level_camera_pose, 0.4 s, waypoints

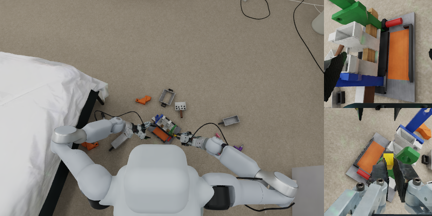R 92 1269 268, -68 65 34, 19 -30 94, 12. L -58 1367 312, 80 61 -2, -46 58 -67, 100. Camera 1495, 0 94 34, 100 0 0
R523817317432565534519470594012 L485842328580561498454558433100

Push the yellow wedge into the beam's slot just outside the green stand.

R525817317435566537531478592000 L496838320588548496462564433101
